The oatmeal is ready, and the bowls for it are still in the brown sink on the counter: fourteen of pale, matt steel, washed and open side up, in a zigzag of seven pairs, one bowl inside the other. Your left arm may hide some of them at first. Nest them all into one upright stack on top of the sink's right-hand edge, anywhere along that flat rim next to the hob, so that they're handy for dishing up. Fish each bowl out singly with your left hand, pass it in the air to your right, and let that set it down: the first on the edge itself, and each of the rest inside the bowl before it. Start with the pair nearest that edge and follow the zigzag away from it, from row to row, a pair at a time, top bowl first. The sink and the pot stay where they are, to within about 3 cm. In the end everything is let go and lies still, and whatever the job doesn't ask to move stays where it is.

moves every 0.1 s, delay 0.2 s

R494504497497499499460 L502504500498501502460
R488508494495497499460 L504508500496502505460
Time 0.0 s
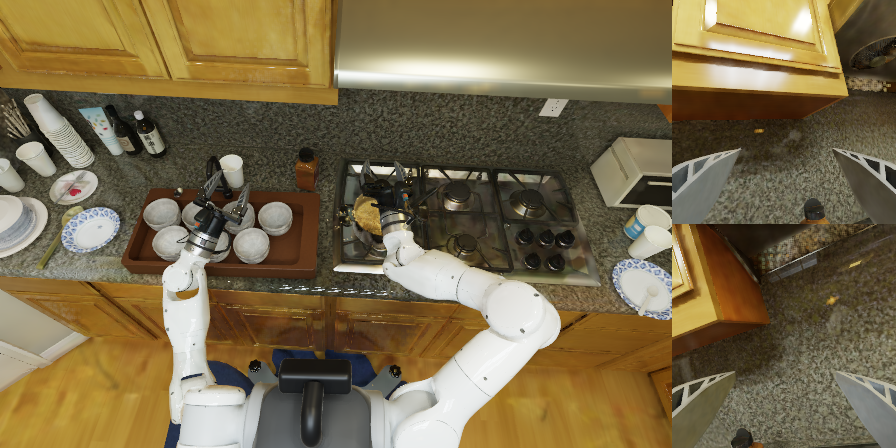C556 R536688434485478597593529521083e589661310 L433697426541455579591510459084e413761291

R477516488490495498460 L509517500493503510460
R469522483486493497476e510501490 L513524501490505514473
R461523478484491496488e509500490 L516529501487506516485
R460525478483491497500 L516529501487506518495
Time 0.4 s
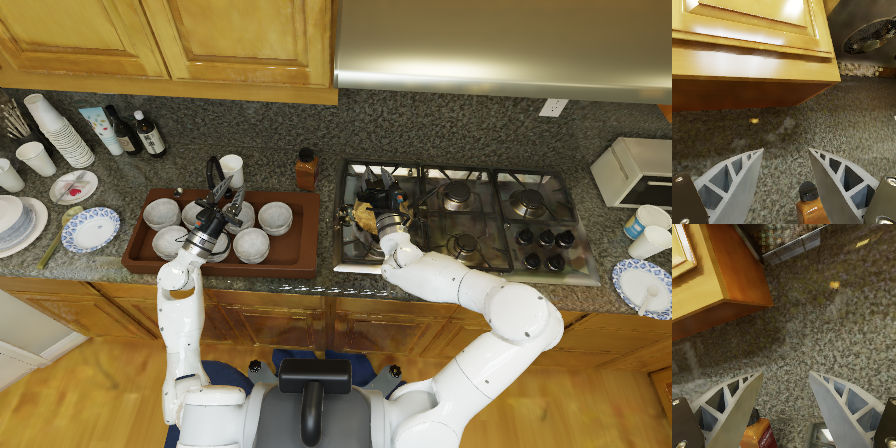C556 R528696430478494597593528523030e590660308 L437704426549469581587517453031e408758290

R458525477483491496500 L517529500487506518500
R457526476483491496500 L516530500486506518500
R456525476483490496500 L517531500486507518500
R456526477483490496500 L516530501487507518500
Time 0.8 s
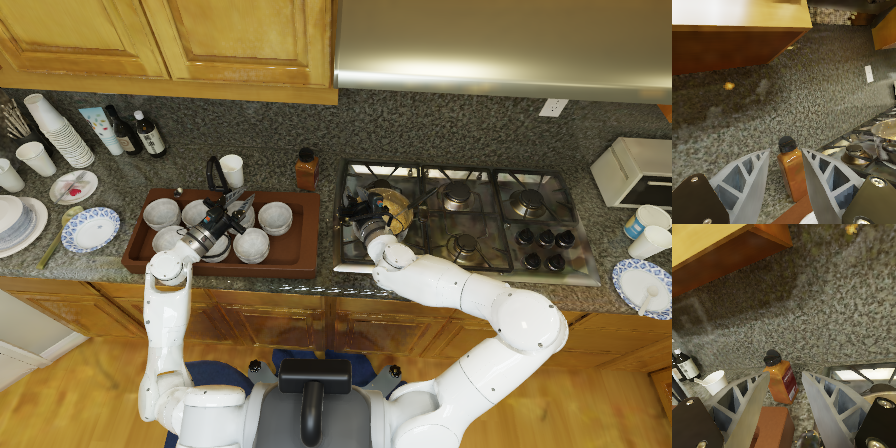C556 R512709421467521592592530526027e590658306 L443718426561500579576527442028e398749292

R460522480484491496500 L515531502487506518500
R463521482485492496500 L515530501486506518500
R473514488490494497500 L515530501486507518500
R481510492494496498500 L515530502487507518500
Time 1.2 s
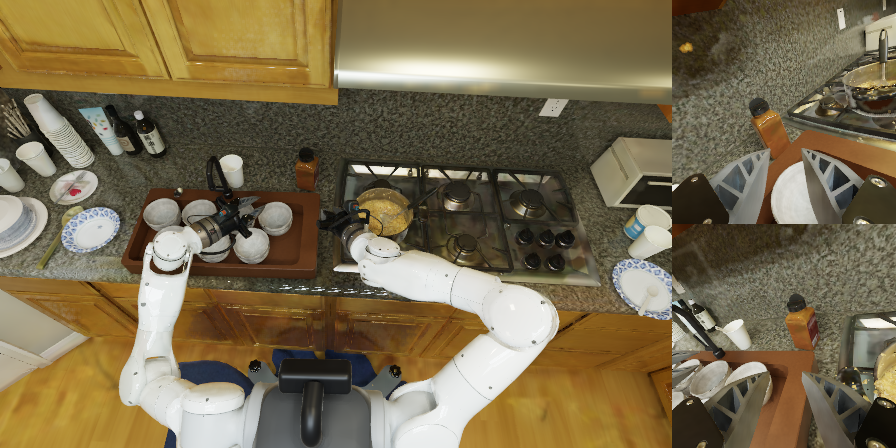C556 R496720412458545579590532529027e585655308 L450731426564532570562533429028e392738300

R491504496497498500500 L514528502487505516500
R496501499 L514525501488505515500
L511518501492504511500
L507512501494503507500
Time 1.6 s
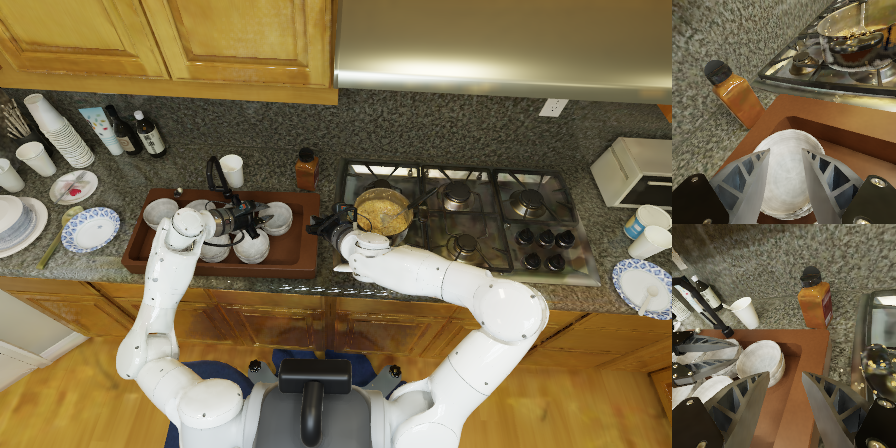C556 R491723410456550575589533531027e582655311 L455743426558559557547532418028e393729311

Re504505502 L503506500497501503500
Re504505502
hold
hold
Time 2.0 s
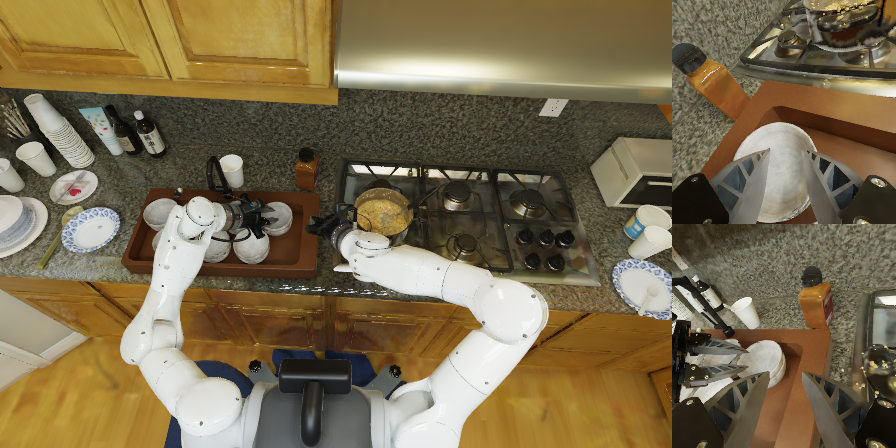C556 R491723410456550574589533531027e583656311 L457746426555565552544531416028e395725315

hold
L502505496
L504510492
L506518490
L508522489
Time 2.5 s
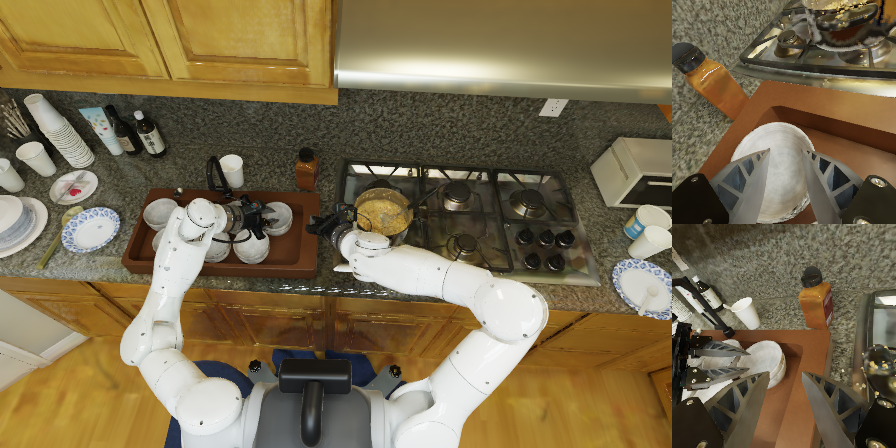C556 R491723410456550575589533531027e583656311 L458748425555565552544531416028e395727314

L508523494
L506521499
L505515502
L504511502
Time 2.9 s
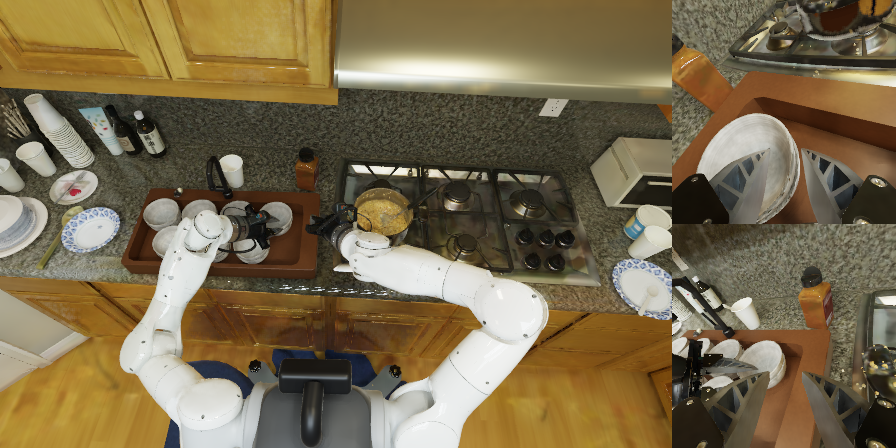C556 R491723410456550575589533531027e583656311 L460756422555565553544531416028e394731311

Re503505502 L502506501500501500472
Re503505502 L501503500500501500472
L500502500499500500485
hold
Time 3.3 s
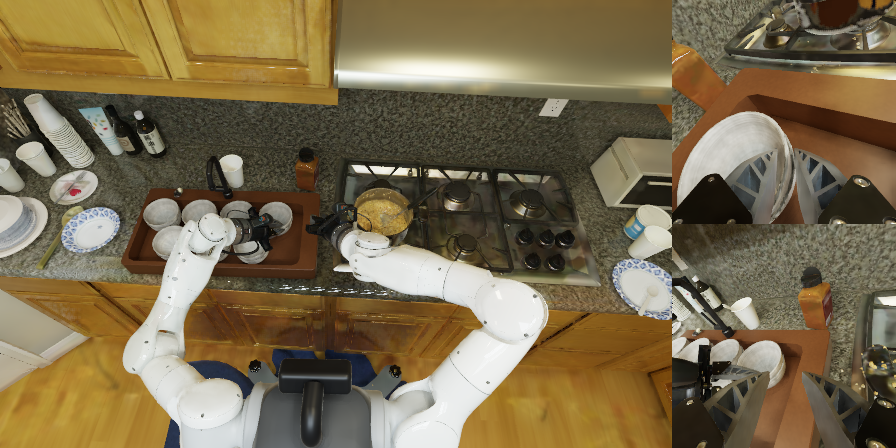C556 R491723410456550575589533531027e584657311 L461759423556564552543531415002e395732311

hold
hold
R496500499499500499500 L500494499
R492501498 L500487499
R483501496498499499500 L499472499
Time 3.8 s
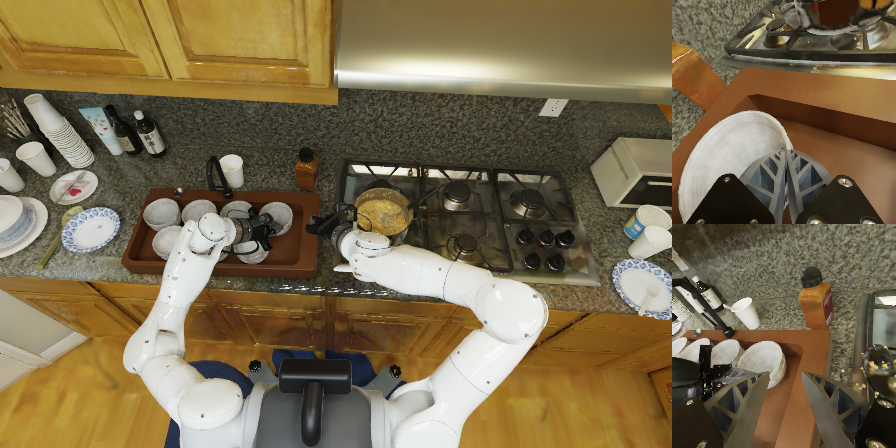C556 R490723410456551574589533530027e583657312 L462758422556565552543530415002e395731312

R479502494497499499500 L498459499
R471502493496498498500 L496458482502503500498
R465503492495498498500e481504517 L495464465502505500498
R462502492495497498500e480507519 L492471456502505500498
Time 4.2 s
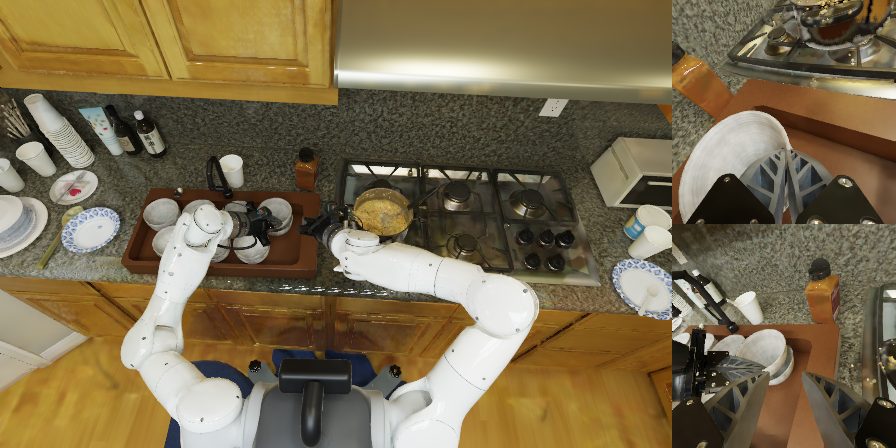C556 R482724408456555571590533530027e578656315 L461747419557565550542529414002e393727311

R461502490494497499500 L493475452502506500498
R467501492496498499500 L493478454501506501498
R473501494497498498500 L493480459501505501498
R482502496497499499500e493514514 L495485471501503500498e485484475
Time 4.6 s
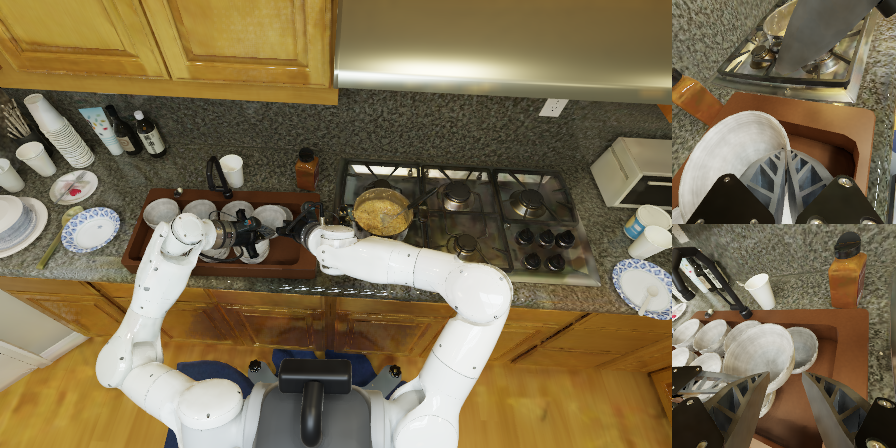C556 R468725404455561566589533530027e570657321 L458737400561565545534530411002e385723301

R487501498e499518515 L496489480502502500498e488484480
R493501498 L497495491
R497499499 L499497498
L500497500
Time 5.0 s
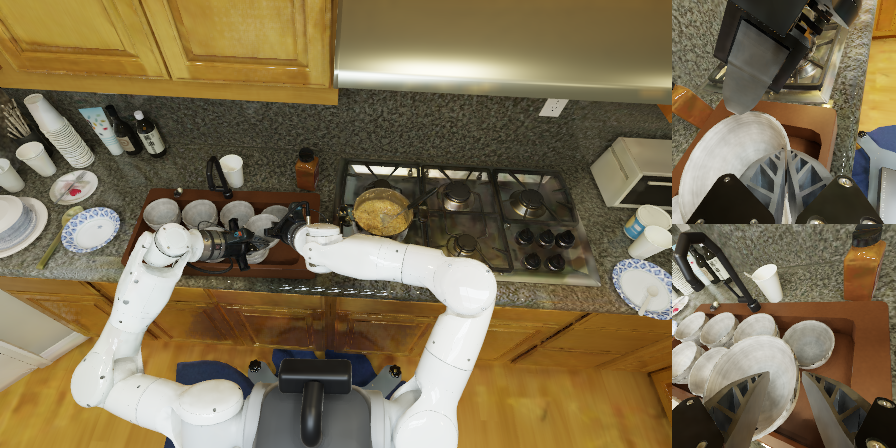C556 R463725403455563564589533530027e566660325 L456733390563565544531530410002e380718293

L500497501
L500497501
L500497501
L500497501
L500498500
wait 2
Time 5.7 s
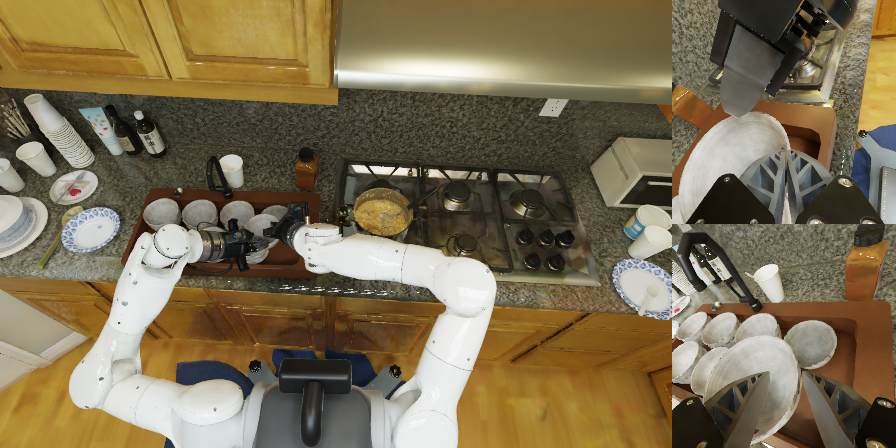C556 R462725403455563564589533530027e566661325 L457733391562564544531531410002e380718293

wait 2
R498504505499500499500
R497508509
R497515509e499517511
R498520508e501521513
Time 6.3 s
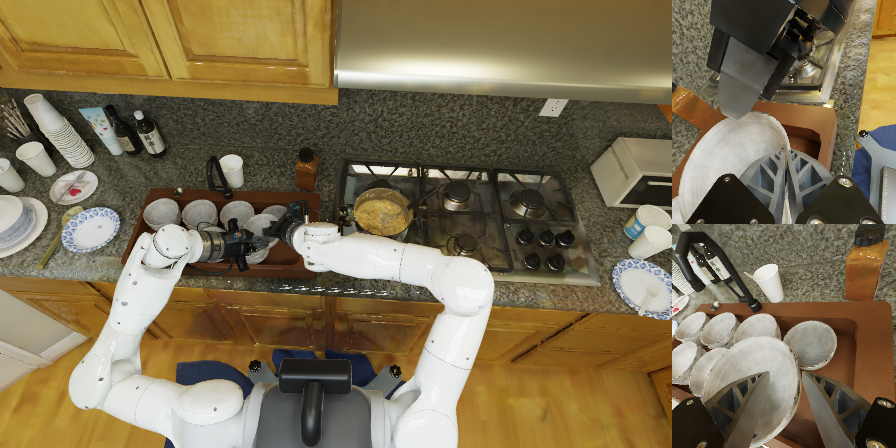C556 R462726405456563564590532530027e565662327 L456733390562564544531531410002e380718293

R497517504
R498510503
R499505501499499501474 Le498494500
R500503501499499501474 Le498494500
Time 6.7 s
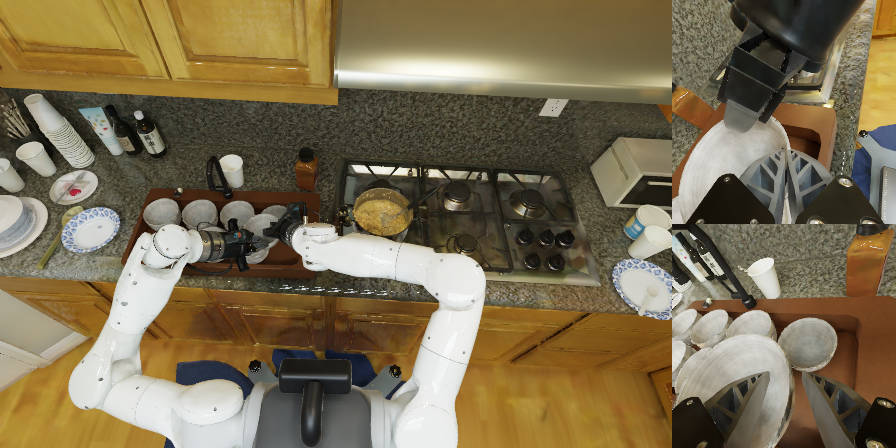C556 R461732408456564563590532530027e565667330 L456733390562564544531531410002e379718293

R502501501500500500487
hold
hold
hold
